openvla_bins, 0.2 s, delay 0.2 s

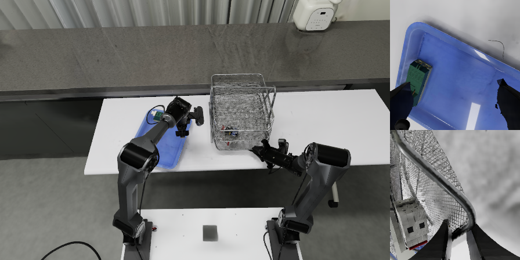R 285 92 1037, -56 -23 80, 32 82 47, 14. L -61 -23 999, -5 28 96, 10 96 -27, 80. Camera 956, -2 -56 -83

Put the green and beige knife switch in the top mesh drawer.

128 130 128 127 130 126 104 112 119 138 132 128 142 190
